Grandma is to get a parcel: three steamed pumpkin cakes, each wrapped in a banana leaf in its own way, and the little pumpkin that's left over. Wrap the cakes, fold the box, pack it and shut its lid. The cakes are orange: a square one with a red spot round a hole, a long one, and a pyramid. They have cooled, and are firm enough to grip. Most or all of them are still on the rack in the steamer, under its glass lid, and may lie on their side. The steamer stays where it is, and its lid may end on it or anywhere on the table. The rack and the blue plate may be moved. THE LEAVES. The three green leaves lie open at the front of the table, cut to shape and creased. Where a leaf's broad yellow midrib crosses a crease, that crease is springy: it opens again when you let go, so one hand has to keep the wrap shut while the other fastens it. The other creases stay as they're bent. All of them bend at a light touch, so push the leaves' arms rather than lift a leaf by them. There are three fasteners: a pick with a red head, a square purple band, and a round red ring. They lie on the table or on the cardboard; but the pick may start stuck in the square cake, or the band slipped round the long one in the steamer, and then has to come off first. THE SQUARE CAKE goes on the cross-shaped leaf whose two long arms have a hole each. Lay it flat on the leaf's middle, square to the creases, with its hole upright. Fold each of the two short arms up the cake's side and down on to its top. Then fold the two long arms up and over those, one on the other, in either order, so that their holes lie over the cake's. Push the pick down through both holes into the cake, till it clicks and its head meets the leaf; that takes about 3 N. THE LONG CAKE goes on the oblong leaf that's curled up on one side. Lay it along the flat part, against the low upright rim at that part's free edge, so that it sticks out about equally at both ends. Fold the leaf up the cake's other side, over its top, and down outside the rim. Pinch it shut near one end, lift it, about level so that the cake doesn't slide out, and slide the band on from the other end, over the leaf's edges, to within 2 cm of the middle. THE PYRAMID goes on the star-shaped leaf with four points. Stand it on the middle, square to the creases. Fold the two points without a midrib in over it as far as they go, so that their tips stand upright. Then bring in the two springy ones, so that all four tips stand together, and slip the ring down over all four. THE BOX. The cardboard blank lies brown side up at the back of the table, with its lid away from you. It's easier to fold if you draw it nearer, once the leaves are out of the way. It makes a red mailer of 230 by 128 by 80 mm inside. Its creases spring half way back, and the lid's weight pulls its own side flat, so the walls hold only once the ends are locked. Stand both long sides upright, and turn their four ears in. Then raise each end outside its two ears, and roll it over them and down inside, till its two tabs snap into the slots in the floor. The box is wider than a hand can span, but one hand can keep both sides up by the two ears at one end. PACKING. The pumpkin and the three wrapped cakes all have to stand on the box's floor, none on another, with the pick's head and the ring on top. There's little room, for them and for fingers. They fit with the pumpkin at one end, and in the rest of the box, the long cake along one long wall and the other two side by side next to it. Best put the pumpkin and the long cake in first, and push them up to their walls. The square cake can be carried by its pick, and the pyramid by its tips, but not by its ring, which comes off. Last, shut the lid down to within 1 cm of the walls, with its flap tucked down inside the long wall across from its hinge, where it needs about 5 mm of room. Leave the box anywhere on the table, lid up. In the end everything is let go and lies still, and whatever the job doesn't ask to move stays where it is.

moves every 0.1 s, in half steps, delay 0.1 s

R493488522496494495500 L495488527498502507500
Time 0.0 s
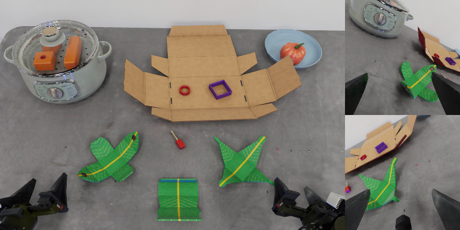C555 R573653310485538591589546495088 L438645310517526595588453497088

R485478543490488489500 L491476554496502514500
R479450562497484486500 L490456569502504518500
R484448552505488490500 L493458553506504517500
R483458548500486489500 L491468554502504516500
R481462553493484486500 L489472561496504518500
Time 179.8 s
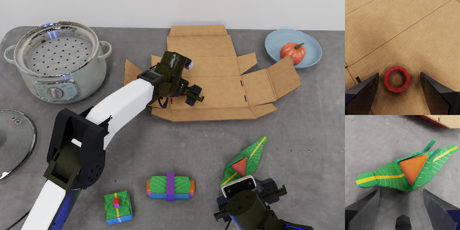C555 R549668315498564577592471527061 L516670394536576555583500445056

R510486511491510524500 L497502503500498500460
R512484515488508532508 L496502501500498500460
R515486518488508534508 L494502502500498500467
R521490524493506534511 L494502502500498500467
R525490534499506532507 L496502501498498501467
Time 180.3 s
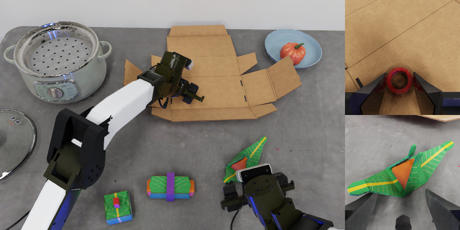C555 R551665319489568572597493522070 L516670395536575555583500445035

R528494537503496527508 L496502501
R528498539506488523505 L494504502
R519504529507480521506 L494506502
R510506522507474521500 L496504501
R502506518505470521506 L496504501
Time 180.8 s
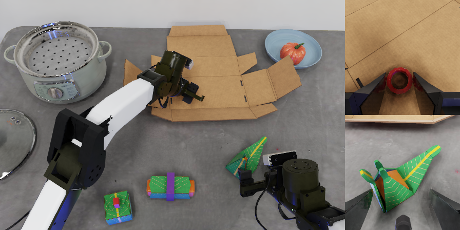C555 R557666326470564570595515527081 L516670395536575555583500445035

R499506515505468521500 L494504502
R497500510504480511500 L494504502
R498494505505490502500 L496504501
R499498509506484500500 L496502501
R498502511506474500500 L496502501
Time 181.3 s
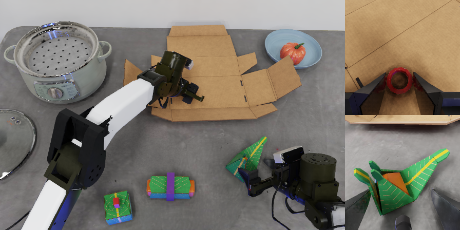C555 R557667328450559564586526543086 L516670394536575555583500445035

R496500512506466500500 L496502501
R495502510506462500500 L494504502
R497504503504474499500 L496502501
R497504499502488499500 L496502501
R497496497511492488490 L494502502
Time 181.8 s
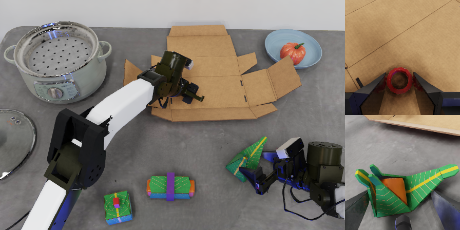C555 R556667330436556553574526562086 L516670395536575555583500445035

R493488498521490480490 L494502502
R492488494526488476476 L496502501
R496494489524492479481 L496502501
R499496490524494483490 L494502502
R498498494515496488478 L494502502
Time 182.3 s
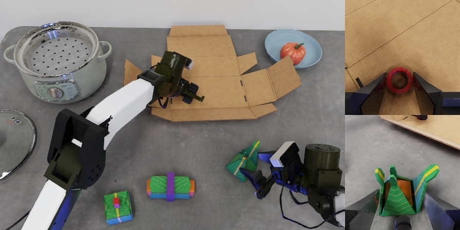C555 R554664328438555556570507571060 L516670395536575555583500445035

R495498493508498493479 L496502501
R495500491505502496488 L496502501
R495504493 L494502502
R499504498502502499492 L494502502
R502502499500502500492 L496502501
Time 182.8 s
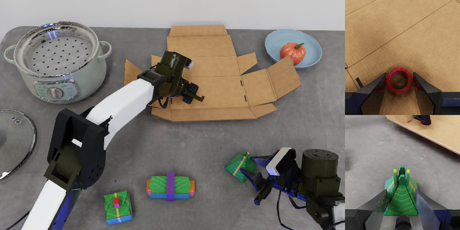C555 R552663327439554558569499573037 L516670395536575555583500445035

R502504499499502498494 L496502501
R502504499499502498494 L496502501
R502504499499502498494 L494502502
R504504499500502500505 L494502502
R504504499 L496502501
R504504499 L496502501
R503504501 L496502501
R503504501 L496502501
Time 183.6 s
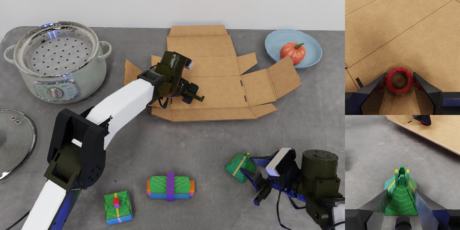C555 R552663327439553559569499573037 L516670395536575555583500445035

R502504499 L494502502
R502502499 L496502501
R503504501 L496502501
R504504501 L496502501
R502502499 L496502501
R502504499 L496502501
R502504499 L496502501
R502504499 L496502501
R503504501
R502504499
R502504499
R503502501
R502504499
R502504499
hold
R502504499
R502504499
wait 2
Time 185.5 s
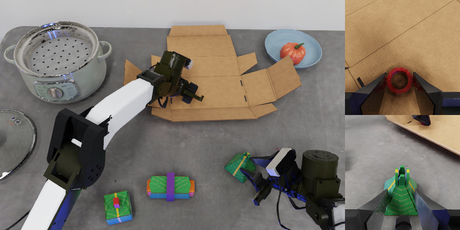C555 R552663327439553559569499572037 L516670395536575555584500445035

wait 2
L502472495
L504442492500502500490
L520416466502512499490
L538396444506522498490
L553398427505530496490
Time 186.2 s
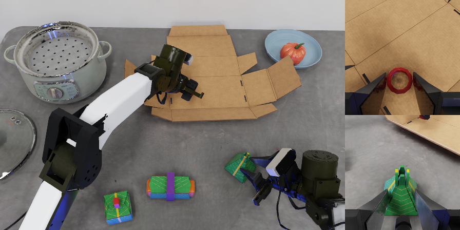C555 R552663327439553559569499572037 L516662391536577553582500443035

L556410417501532497490
L544438421501530497490
L537458424502526499490
L535466431503526497490
L535474431505524496490
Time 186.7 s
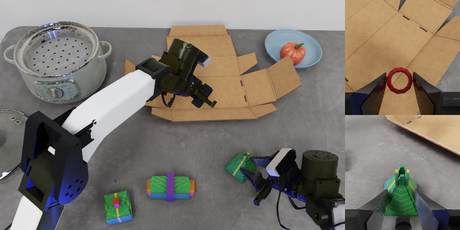C555 R552663327439553559569499572037 L525648373547577543568499427035

L537478430504524494490
L536482428504524494490
L536484428504524494490
L536484428506524494490
L536484428506524494490
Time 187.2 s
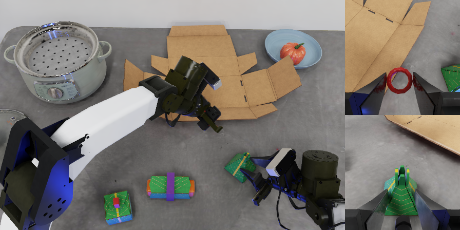C555 R552663327439553559569499572037 L531649355554577534555499416035

L527482457504516494490
L525480457504516494490
L527484444504520494490
L533484431504522494490
L530482452504518494490
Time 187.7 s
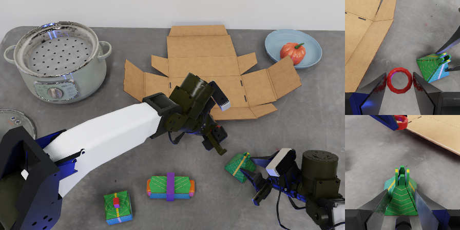C555 R552663327439553559569499572037 L536650339558577525541498409035

L522482465504514494490
L519484468504512494490
L521484463504512494490
L520482467504512494490
L517480477504510494490
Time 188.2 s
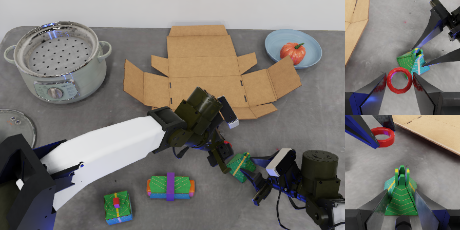C555 R552663327439553559569499572037 L539650331560577521534499406035

L515480482504508494490
L515482482502508493490
L515482482502508493490
L515482482502508495490
L515482482504506494490
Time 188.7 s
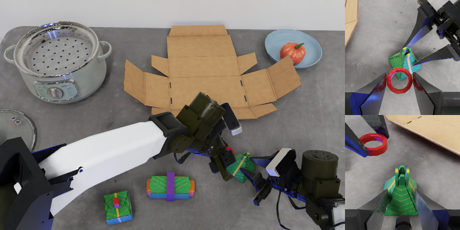C555 R552663327439553559569499572037 L540650327561577518530498405035

L512482487504506494490
L511482496504504494490
L511480500502502495490
L508480499502502495490
L508484497
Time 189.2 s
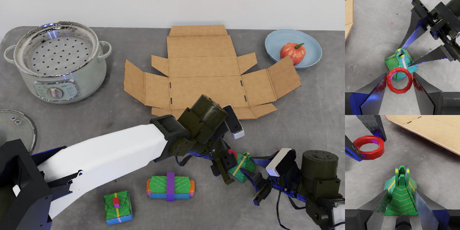C555 R552663327439553559569499572037 L541650326562577518529499404035

L508488497
L508486497
L508486497
L508484497
L508486497
L508486497
L508486497
L508486497
L508484497
L506486498
L504488501
L504490501
L504492501
